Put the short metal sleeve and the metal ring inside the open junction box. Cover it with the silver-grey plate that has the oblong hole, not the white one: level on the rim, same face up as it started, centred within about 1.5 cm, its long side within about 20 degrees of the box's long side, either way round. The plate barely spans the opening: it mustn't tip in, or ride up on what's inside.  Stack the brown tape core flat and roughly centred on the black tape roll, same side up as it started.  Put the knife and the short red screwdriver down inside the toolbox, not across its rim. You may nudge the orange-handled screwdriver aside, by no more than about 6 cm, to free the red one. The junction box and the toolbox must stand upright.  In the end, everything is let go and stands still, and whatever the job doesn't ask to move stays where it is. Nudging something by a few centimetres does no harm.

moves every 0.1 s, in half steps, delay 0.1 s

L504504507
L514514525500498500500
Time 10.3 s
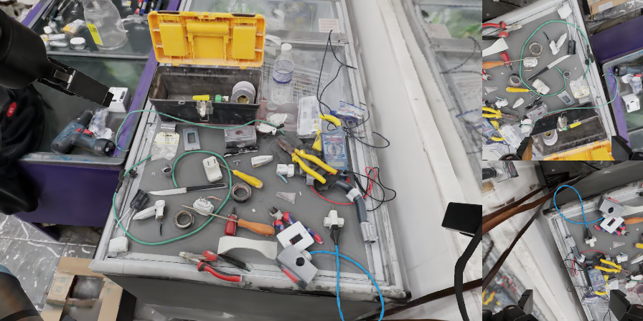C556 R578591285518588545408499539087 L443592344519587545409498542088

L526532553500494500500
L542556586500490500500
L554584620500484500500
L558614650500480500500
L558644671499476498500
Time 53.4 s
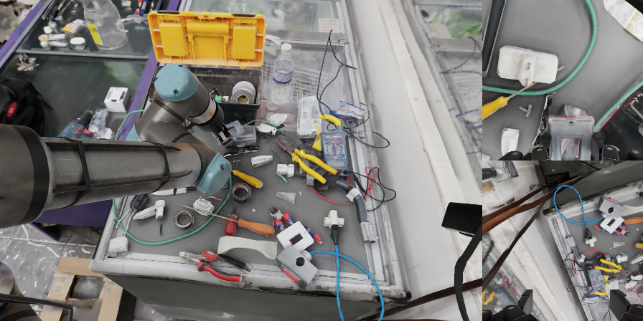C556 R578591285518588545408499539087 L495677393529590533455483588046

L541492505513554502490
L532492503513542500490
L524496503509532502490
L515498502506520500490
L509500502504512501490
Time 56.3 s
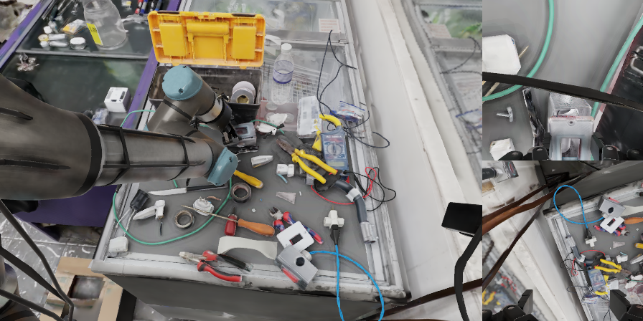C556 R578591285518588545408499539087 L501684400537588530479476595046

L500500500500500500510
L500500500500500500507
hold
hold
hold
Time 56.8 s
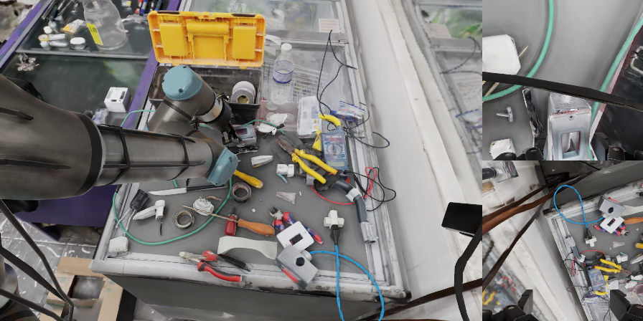C556 R578591285518588545408499539087 L501684400537588530479476595056

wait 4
L499488496
L498476494
L500466492
L500466492
L500464487500500500474
L499462484500500500474
L500468485500500500474
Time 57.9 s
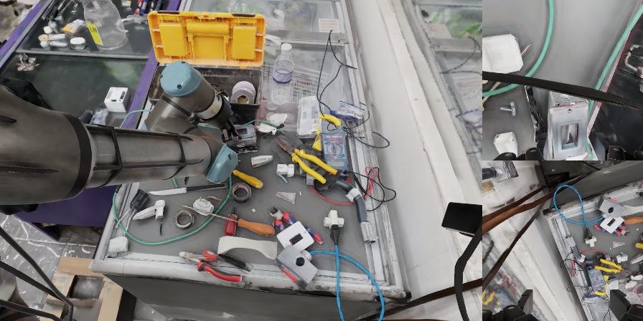C556 R578591285518588545408499539087 L501680399537588530479476595056

L499476488
L500484492500500500487
L498490494
L499494496
L499496498
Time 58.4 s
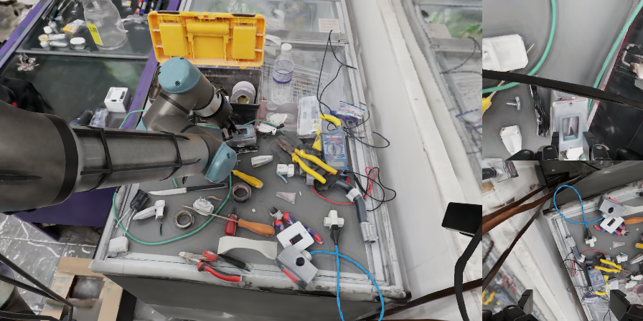C556 R578591285518588545408499539087 L501677398537588530479476595030

hold
hold
L486502489497500505500
L452506464491500513500
L403514426482500524500
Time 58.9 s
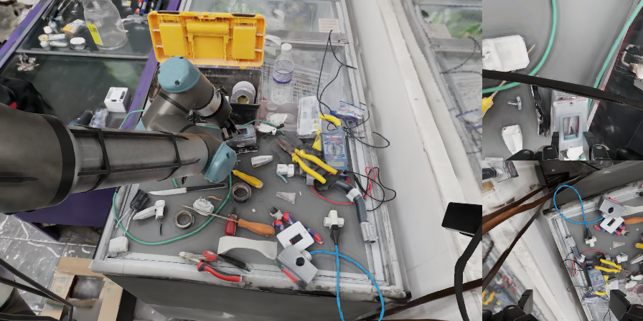C556 R578591285518588545408499539087 L500677397536588530479476595030

L348520380473500537500
L298526338463502546500
L330522362469502538500
L314522340466502541500
L311520332466502541500
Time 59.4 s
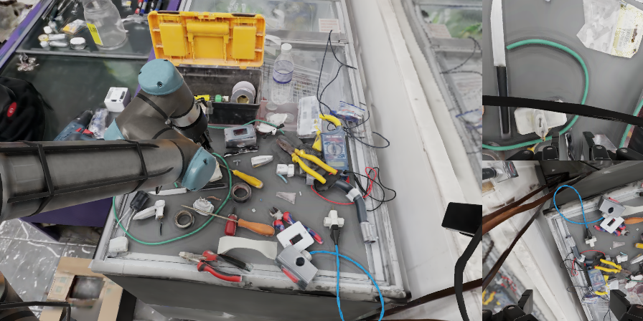C556 R578591285518588545408499539087 L477680378518597516483487598030

L313520330466504539500
L343516354470504534500
L389512397480502523500
L433506436487502514500
L465504466494500508500
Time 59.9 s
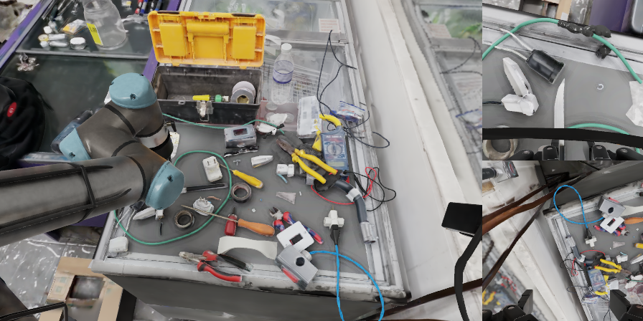C556 R578591285518588545408499539087 L454682357502600501486499599030

L483502484
L492502494
L496502499
hold
hold
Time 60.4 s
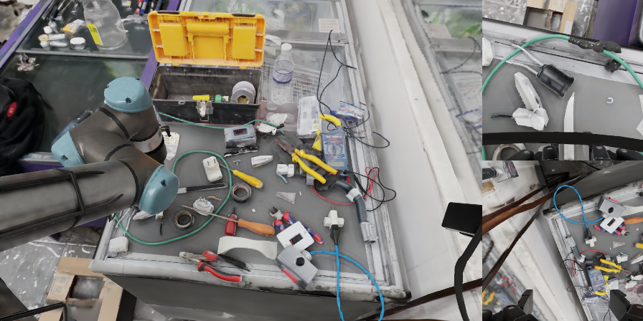C556 R578591285518588545408499539087 L452682355500600500486500599030

hold
L501512502
L502524501
L502536501
L502544499
L500542500
L500544500499502498500
L500544500
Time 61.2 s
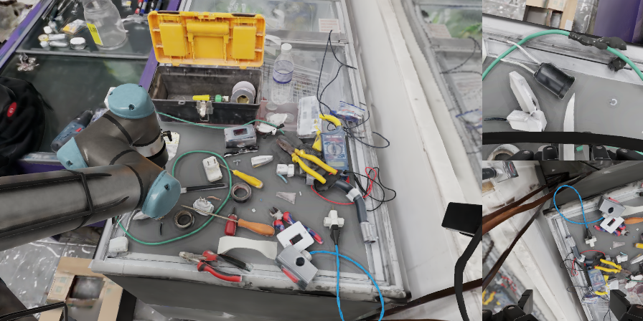C556 R578591285518588545408499539087 L452688355500600500486500599030

L502546499
L502548499
L502544499
L502538499
L500532500
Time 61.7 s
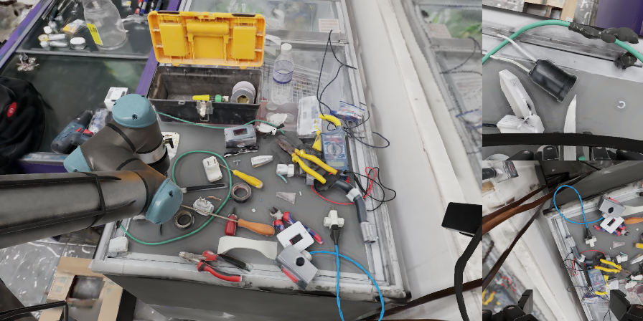C556 R578591285518588545408499539087 L452694355500600500487500599030

L500524500
L499516498
L501510498500502500470
L501504498500502500470
L502502499500500500470
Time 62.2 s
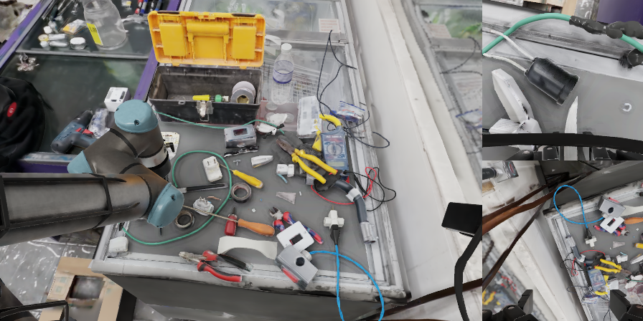C556 R578591285518588545408499539087 L452697355500600500487500599030

hold
L502500499500500500483
L502500499500500500485
L500500500500500500485
L500500500500500500485
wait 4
L500488500498500509490
L500476500498500515490
L500466500496500522490
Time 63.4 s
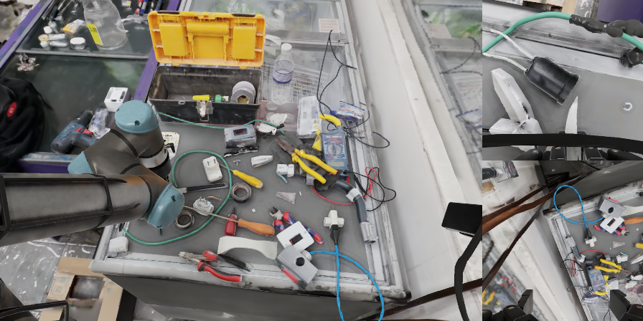C556 R578591285518588545408499539087 L452697355499600500487500599016

L501460502498500521490
L499460502498500521490
L492466502499500519490
L488470501499500517490
L477472500498500515490
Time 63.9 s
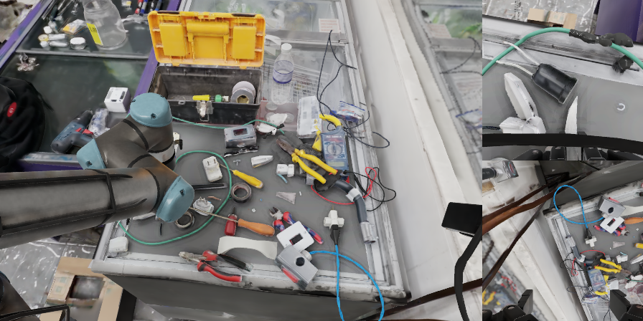C556 R578591285518588545408499539087 L451692355487599498487500599016

L470474498500500513490
L463474496500500513490
L460476497499500511490
L468480499500500508490
L479474500
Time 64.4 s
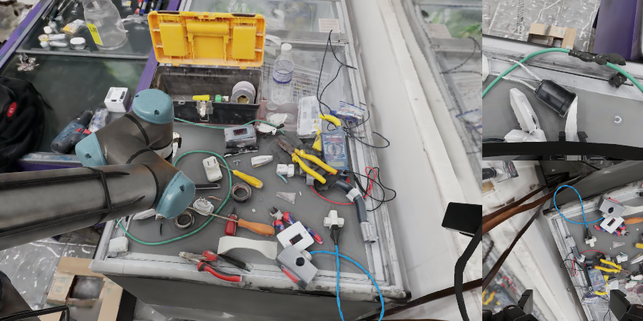C556 R578591285518588545408499539087 L446689354481598497487500599016

L488466501
L494458502
L499452502
L499458502
L501456502
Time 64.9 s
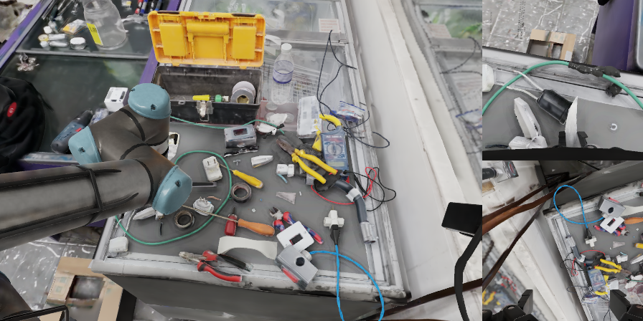C556 R578591285518588545408499539087 L445684354479598497487500599016

L501456502
L501452502
L501450502
L501458504
L501468504
